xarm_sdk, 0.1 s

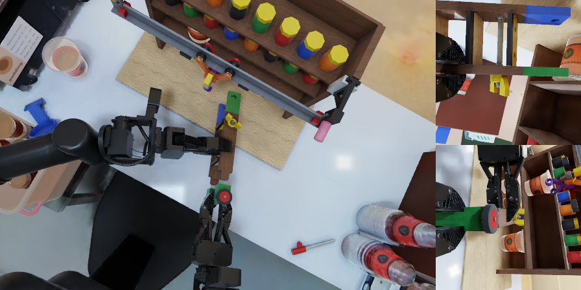R 272 -133 148, 87 31 -37, 26 -95 -18, 18. L 388 -95 159, 41 -89 -21, 28 -9 96, 12. Camera 303 -47 840, 12 -4 -99, 47 -88 9
right.set_servo_cartesian([271.8, -132.6, 148.3, -154.5, -65.6, -7.9])
right.set_gripper_position(147)
left.set_servo_cartesian([387.6, -94.7, 159.3, 102.1, 12.2, 27.5])
left.set_gripper_position(99)

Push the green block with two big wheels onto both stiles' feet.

right.set_servo_cartesian([274.4, -129.6, 146.9, -155.5, -65.8, -6.2])
right.set_gripper_position(0)
left.set_servo_cartesian([388.0, -94.5, 160.0, 102.0, 12.1, 27.5])
left.set_gripper_position(0)
